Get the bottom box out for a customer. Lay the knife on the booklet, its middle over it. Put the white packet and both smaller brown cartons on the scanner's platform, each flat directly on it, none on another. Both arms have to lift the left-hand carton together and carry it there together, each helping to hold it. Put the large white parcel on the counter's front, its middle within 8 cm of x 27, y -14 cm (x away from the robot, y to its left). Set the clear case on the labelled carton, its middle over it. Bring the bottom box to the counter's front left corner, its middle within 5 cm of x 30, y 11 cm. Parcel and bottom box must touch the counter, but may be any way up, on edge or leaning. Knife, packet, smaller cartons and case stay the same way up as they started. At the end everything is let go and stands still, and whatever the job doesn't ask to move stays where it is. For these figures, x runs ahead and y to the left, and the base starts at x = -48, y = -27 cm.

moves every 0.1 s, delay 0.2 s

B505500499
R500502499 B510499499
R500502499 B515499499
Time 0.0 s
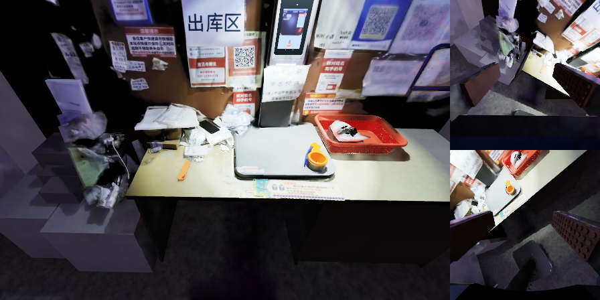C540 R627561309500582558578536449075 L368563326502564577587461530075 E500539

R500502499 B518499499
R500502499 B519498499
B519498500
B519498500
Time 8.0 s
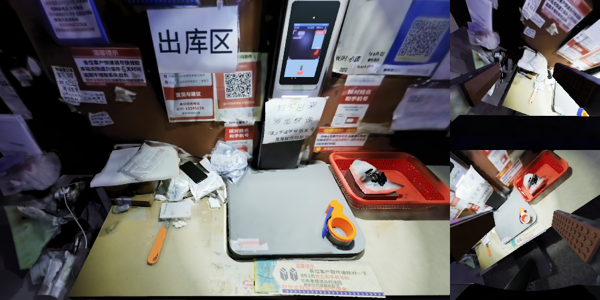C540 R627562305500582557578536449075 L369564322502564577587461530075 E500539

B519497499
B519498499
B519498499
B519498499
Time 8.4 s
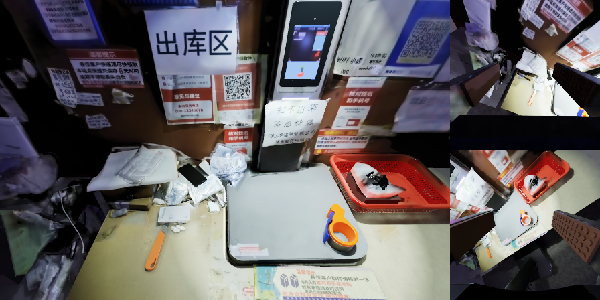C539 R625562308500582557578536448075 L367564327502564577587461530075 E500539

B519497499
B519497499
B520497499
B515498499
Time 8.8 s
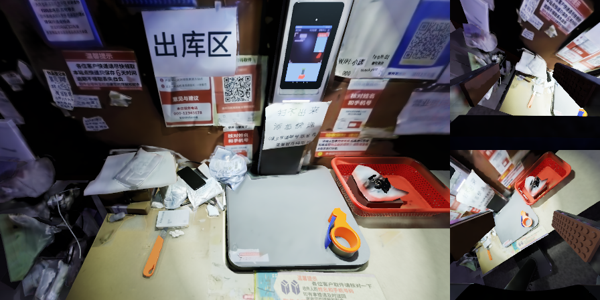C539 R626562312500582557578536449075 L368564328502564577587461530075 E500539

B510498499
B505499500
hold
hold
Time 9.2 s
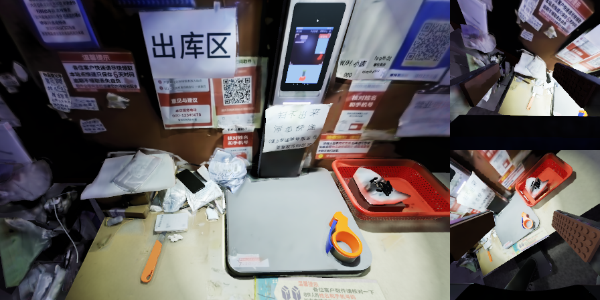C540 R629564308500582557578536449075 L371565324501564577587461531075 E500539

hold
E500569
E500569
E500524
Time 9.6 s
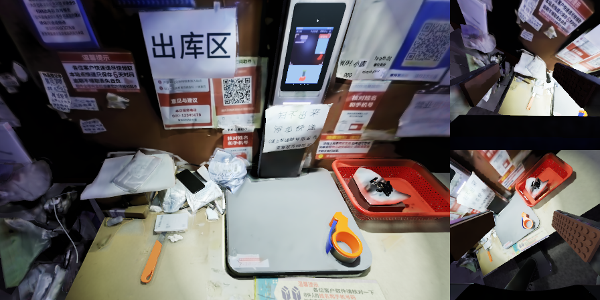C540 R629564308500582557578536449075 L371565323501564577587461531075 E500541

hold
hold
L499500500
L495499501499498502500
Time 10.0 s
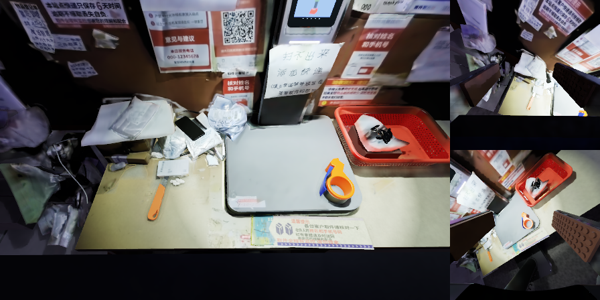C553 R626558310500582557578536449075 L368560327502564577587461530075 E500553

L490498503499496505500
L486498505498494507500
L485496507497493508500
L484496508497494511500
L485497510497494513500
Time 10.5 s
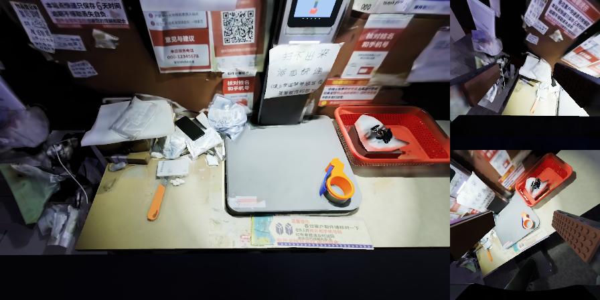C553 R626558310500582557578536449075 L364559329492565575587468537075 E500553

L488498513496495514500
L492501517495497515500
L498506520494499515500
L505512521493501515500
